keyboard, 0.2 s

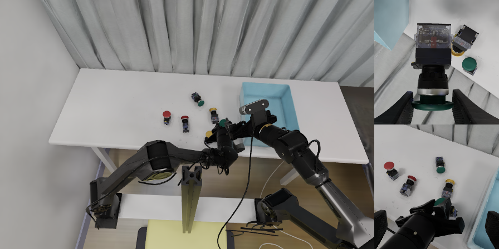R 191 628 413, -34 60 72, 91 1 42, 101. L 162 788 501, 9 41 91, -82 55 -17, 37. Camera 922, 1 85 53, 100 -1 0

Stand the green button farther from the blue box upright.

L> d7 f7 s5 k1 e4 j8 x25
